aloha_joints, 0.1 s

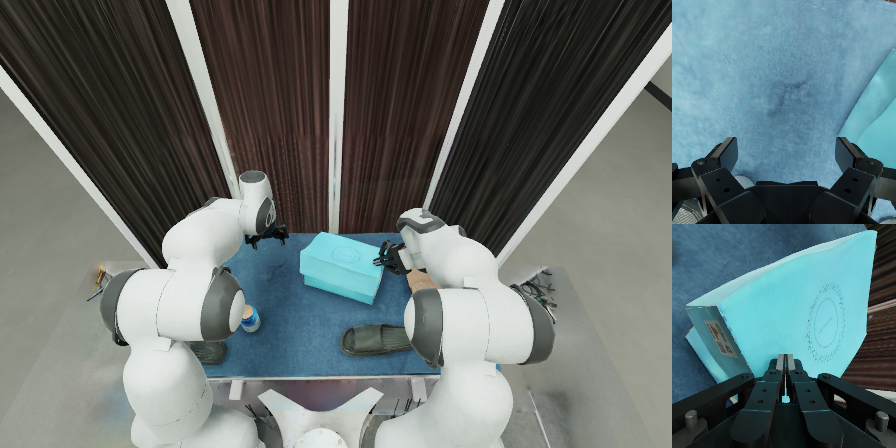R joints 4 11 -7 -130 63 131 132, 550 -164 177, 18 65 -74, 69 46 57, 1. L joints -9 12 7 -118 -2 130 -61, 579 227 201, -1 1 -100, 25 -97 -1, 85. Camera -67 -31 1136, 63 2 -78, 5 -100 2
[-0.160, 0.212, 0.126, -2.063, -0.031, 2.270, -1.061, 1.00, 0.066, 0.186, -0.118, -2.274, 1.095, 2.286, 2.312, 0.01]

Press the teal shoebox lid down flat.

[-0.160, 0.211, 0.125, -2.063, -0.031, 2.270, -1.061, 1.00, 0.148, 0.144, -0.088, -2.361, 0.984, 2.462, 2.381, 0.00]
